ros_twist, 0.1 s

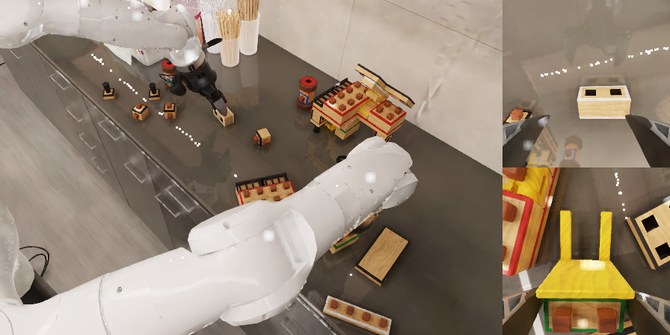R 564 -266 40, 2 14 -99, 97 -23 -1, 63. L 608 200 72, 30 -14 -94, 23 97 -8, 74. Camera 133 -458 807, 42 46 -78, 74 -67 0

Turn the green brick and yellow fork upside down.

right_twist: {linear: {x: 0.000, y: 0.000, z: 0.000}, angular: {x: 0.00, y: 0.00, z: 0.00}}
right_gripper: {position: 0.022}
left_twist: {linear: {x: 0.009, y: 0.023, z: -0.021}, angular: {x: 0.13, y: 0.09, z: 0.10}}
left_gripper: {position: 0.075}
